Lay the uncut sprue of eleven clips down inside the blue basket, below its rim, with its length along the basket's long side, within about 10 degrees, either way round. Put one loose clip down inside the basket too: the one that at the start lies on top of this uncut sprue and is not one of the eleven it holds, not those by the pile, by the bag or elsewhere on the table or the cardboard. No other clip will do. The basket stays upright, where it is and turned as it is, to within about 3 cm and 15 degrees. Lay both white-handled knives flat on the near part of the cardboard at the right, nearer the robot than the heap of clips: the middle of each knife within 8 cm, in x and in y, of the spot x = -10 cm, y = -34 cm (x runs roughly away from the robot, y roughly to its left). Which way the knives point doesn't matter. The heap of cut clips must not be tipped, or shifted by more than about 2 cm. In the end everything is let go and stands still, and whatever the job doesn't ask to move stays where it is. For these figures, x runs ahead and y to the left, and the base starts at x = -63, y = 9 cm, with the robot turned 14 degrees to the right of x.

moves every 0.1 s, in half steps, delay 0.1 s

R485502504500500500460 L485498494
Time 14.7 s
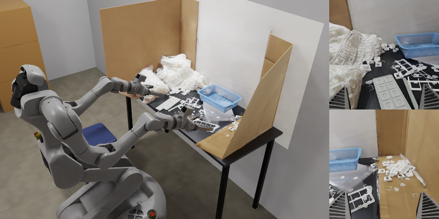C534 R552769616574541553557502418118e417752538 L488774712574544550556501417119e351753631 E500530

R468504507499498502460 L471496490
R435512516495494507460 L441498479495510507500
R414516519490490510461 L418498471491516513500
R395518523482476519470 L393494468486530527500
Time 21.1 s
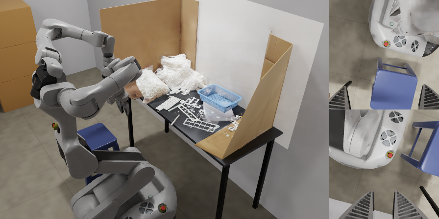C534 R433786666513598516419501558034e460677582 L412764693499600499434498425119e337648689 E500530

B522505494
B522505494
B521505494
B521505495
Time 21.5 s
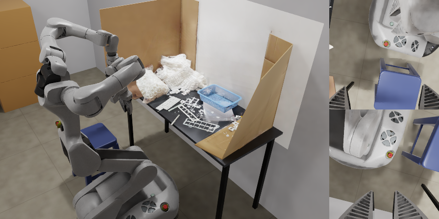C534 R438786669513598516419501559034e464677585 L417764697499600499433498425119e342648694 E500530

B521505495
B521505495
B521505494
B521505494
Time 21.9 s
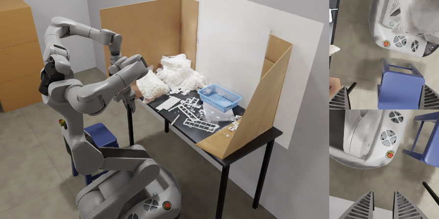C534 R443786672513598516420501560034e468677587 L422764700499600499433498426119e347648698 E500530

B521505494
B521505494
B521505495
B522506495
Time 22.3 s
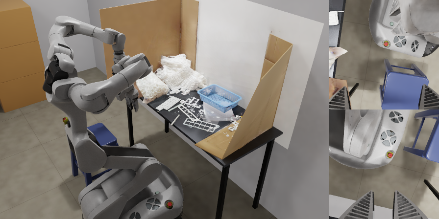C534 R447786675513598515421501561034e471677590 L427764703499600499432498427119e352648702 E500530

B522506494
B522506494
B521505494
B521505494
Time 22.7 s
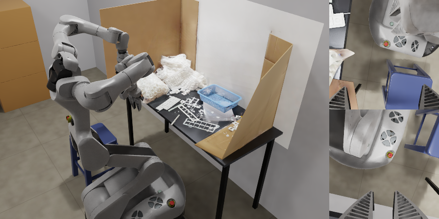C534 R452786678514598515422501562034e475677593 L432764706499600499431498428119e356648706 E500530

B521505494
B521505495
B521505495
B521505494
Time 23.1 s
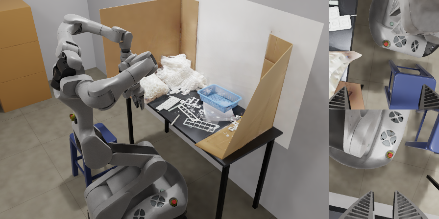C534 R456786681514598515422501563034e478677595 L437764709499600499430498429119e361648710 E500530

B521505494
B521505494
B521505494
B521505495
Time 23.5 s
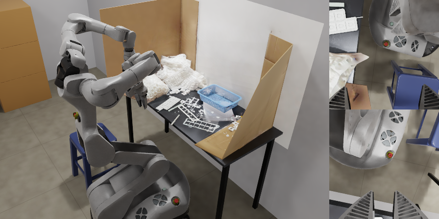C534 R461786684514598515423501564034e482677598 L442764712499600499429498429119e366648714 E500530

B521505495
B521505494
B521505494
B521505494
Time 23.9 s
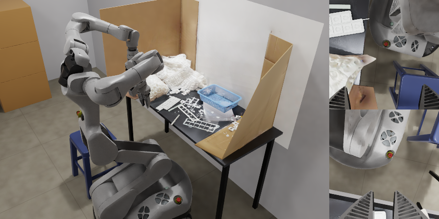C534 R465786686514598515424501564034e485677600 L446764715499600499429498430119e371648717 E500530

B522505494
B522505495
B522506495
B521505494
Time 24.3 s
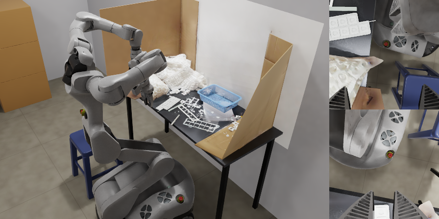C534 R470786689514598515424501565034e490677603 L452764718499600499428498431119e376648721 E500530

B521505494
B521505494
B521505494
B521505495
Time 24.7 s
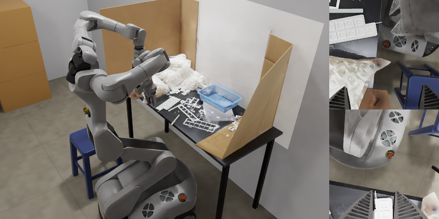C534 R475786692514598515425501566034e493677605 L456764721499600499427498432119e381648725 E500530

B521505495
B521505495
B521505494
B521505494
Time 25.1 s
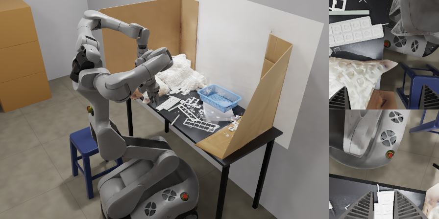C534 R480786695515598514426501567034e497677608 L462764724499600499426498433119e387648729 E500530

B521505494
B521505494
B521505494
B521504494
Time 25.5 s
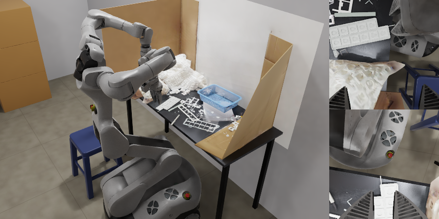C534 R485786697515598514427501568034e501677610 L467764727499600499425498433119e392648732 E500530

B521504495
B521504495
B521504495
B522504494
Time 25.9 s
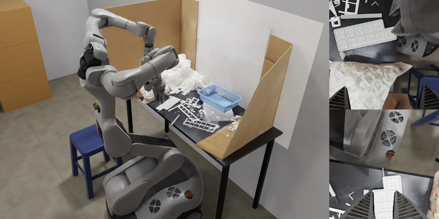C534 R489786700515598514427501569034e505677613 L472764730499600499425498434119e397648736 E500530

B522504494
B522503494
B522503494
B521503494
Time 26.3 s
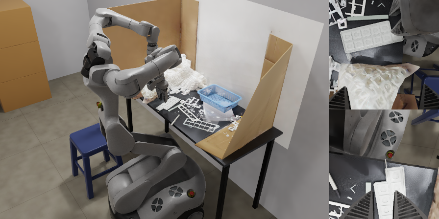C534 R494786703515598514428501570034e508677615 L477764732499600499424498435119e402648740 E500530

B521503494
B521502495
B522502495
B522502495
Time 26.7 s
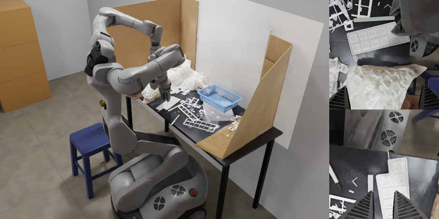C534 R498786705515598514429501570034e512677617 L482764735499600499423498436119e407648743 E500530

B522502494
B522501494
B522501494
B522501494
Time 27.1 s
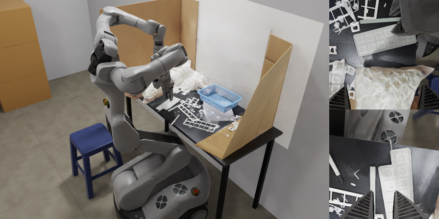C534 R504786708515598514430501571034e516677620 L487764738499600499422498437119e412648747 E500530

B522501495
B522501495
B522501494
B522501494
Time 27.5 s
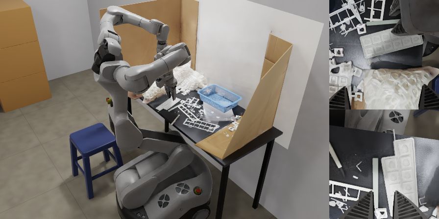C534 R509786710515598513430501572034e520677622 L493764740499600499422498438119e418648750 E500530

B522501494
B522501494
B522501494
B522501494
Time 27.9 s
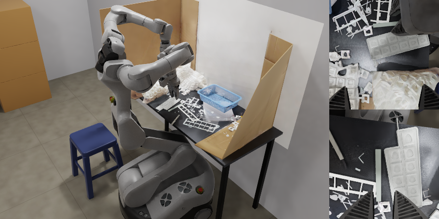C534 R513786712516598513431501573034e523677624 L497764742499600499421498438119e423648753 E500530

B517501496
B512500498
B507499499
hold
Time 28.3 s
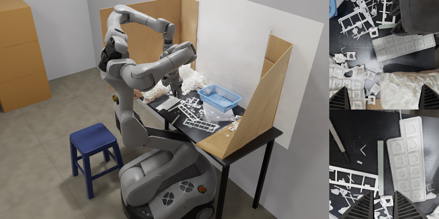C534 R518786714516598513432501573034e527677626 L502764745499600499421498439119e428648756 E500530

hold
hold
R501508498500500500492
R503518499500500500492
R508538496500500500495
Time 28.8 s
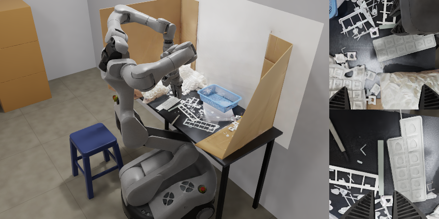C534 R518786714516598513432501573031e528677626 L502764745499600499421498439119e428648756 E500530

R512552496
R508556496
R505556498e499556497
R501546498e499554496
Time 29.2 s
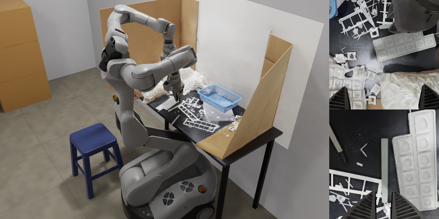C534 R520796713516598513432501573026e528683626 L502764745499600499421498439119e428648756 E500530

R495536496
R496520499
R500512500
R500508500
